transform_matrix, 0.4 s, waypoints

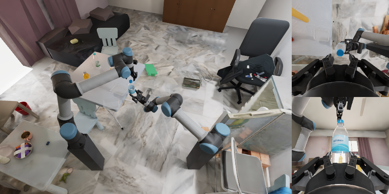R 432 123 909, 37 78 51, 91 -42 0, 59. L 435 131 1092, 0 1 -100, -34 -94 0, 64. Camera -540 0 2066, 62 -1 -79, -1 -100 0
right matrix: -0.213 0.906 0.366 0.432 -0.465 -0.424 0.777 0.123 0.859 -0.004 0.511 0.909; gripper: 0.059
left matrix: 0.940 -0.341 0.000 0.435 -0.341 -0.940 0.005 0.131 -0.002 -0.005 -1.000 1.092; gripper: 0.064

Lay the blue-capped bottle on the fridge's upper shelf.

right matrix: -0.110 0.824 0.556 0.440 -0.211 -0.566 0.797 0.034 0.971 -0.030 0.236 0.862; gripper: 0.020
left matrix: 0.940 -0.340 0.000 0.436 -0.340 -0.940 0.007 0.131 -0.002 -0.006 -1.000 1.108
